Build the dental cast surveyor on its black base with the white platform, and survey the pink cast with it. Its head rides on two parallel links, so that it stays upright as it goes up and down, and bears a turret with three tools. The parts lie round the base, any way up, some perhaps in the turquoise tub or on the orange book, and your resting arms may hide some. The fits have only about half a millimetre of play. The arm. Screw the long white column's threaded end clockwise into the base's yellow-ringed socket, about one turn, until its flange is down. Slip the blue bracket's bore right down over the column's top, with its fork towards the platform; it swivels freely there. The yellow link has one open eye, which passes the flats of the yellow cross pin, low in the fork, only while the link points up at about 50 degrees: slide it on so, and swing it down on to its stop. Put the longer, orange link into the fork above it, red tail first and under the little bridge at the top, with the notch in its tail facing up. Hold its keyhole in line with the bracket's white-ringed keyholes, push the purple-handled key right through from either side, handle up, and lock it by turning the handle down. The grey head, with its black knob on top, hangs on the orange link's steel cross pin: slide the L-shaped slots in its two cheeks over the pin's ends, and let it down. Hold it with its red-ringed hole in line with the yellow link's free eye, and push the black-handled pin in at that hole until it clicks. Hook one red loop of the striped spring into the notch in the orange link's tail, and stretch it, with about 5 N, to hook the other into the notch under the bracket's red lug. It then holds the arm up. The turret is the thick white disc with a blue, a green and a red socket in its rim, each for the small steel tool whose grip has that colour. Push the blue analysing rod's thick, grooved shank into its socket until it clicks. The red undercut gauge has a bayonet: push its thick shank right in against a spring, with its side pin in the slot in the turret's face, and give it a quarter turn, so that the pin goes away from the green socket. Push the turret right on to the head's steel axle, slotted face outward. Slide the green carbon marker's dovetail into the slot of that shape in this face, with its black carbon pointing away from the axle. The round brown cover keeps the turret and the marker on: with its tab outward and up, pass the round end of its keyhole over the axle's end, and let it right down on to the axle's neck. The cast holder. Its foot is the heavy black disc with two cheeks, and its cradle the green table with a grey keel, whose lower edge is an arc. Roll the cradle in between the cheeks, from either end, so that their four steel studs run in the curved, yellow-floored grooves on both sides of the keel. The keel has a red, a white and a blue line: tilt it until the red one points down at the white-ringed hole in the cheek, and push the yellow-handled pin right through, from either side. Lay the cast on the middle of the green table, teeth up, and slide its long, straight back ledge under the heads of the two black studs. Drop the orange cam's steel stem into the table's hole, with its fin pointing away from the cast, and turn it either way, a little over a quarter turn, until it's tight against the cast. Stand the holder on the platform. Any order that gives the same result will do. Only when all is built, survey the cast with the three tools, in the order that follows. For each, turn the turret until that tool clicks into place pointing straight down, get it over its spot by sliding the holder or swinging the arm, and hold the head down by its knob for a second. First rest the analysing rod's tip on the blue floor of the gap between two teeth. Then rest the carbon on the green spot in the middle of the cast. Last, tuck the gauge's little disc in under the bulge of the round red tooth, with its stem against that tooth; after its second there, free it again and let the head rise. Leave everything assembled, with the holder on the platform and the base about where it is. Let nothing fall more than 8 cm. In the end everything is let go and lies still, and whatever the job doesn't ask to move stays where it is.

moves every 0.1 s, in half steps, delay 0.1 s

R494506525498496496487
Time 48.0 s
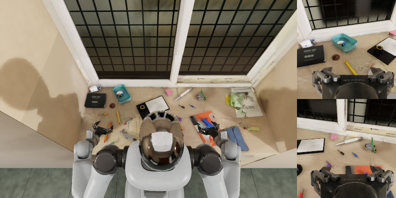C559 R594776366479556580596498526102e590741219 L423778366524558578595501470102e423733217

R488512548497494491487
R483512566495486482477
R480512571493480475484e620506579
R485506553495486482490e601492561
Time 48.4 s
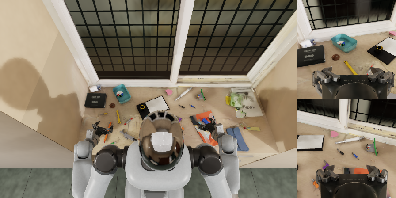C559 R592779375480561577594490532083e602743228 L423778366524558578595501470102e423733217

R483508545494484481484
R484512550489480473487
R484510557490474466478e697342647
R484516550486472464484
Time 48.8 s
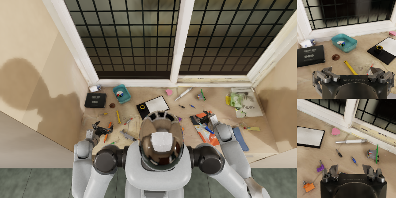C559 R589780385481566573589480541066e627734242 L423778366524558578595501470102e423733217

R488516548488474465477
R492510550490476466484
R493510549490478466490e537398643
R503506551496472471500e516440604
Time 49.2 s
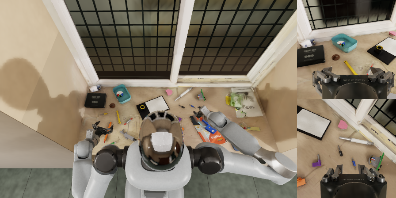C559 R584784394485576564574466558040e650707275 L423778366524558578595501470102e423733217

R507504539498480479500e507456573
R515500530498488482500e506448565
R520498521497496483500e504438561
R519496515494500484500e502430560
